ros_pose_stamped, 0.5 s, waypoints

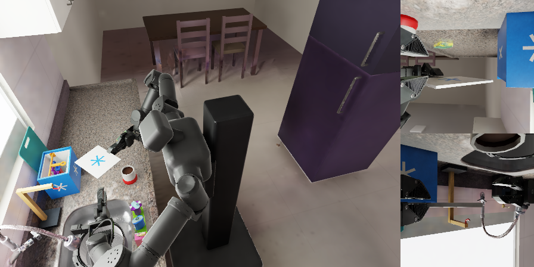R 349 -311 168, 75 66 1, -2 0 100, 6. L 393 -88 130, 2 -100 0, 0 0 100, 32. Camera 96 690 1164, -19 -70 -69, -96 26 0
right_pose: {position: {x: 0.3486, y: -0.3108, z: 0.1681}, orientation: {x: 0.288, y: 0.641, z: 0.646, w: 0.299}}
right_gripper: {position: 0.0062}
left_pose: {position: {x: 0.3930, y: -0.0876, z: 0.1296}, orientation: {x: 0.708, y: 0.006, z: 0.008, w: 0.706}}
left_gripper: {position: 0.0320}

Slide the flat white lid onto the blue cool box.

right_pose: {position: {x: 0.3502, y: -0.3156, z: 0.1730}, orientation: {x: 0.409, y: 0.575, z: 0.577, w: 0.410}}
right_gripper: {position: 0.0000}
left_pose: {position: {x: 0.3930, y: -0.0875, z: 0.1295}, orientation: {x: 0.708, y: 0.006, z: 0.008, w: 0.707}}
left_gripper: {position: 0.0319}
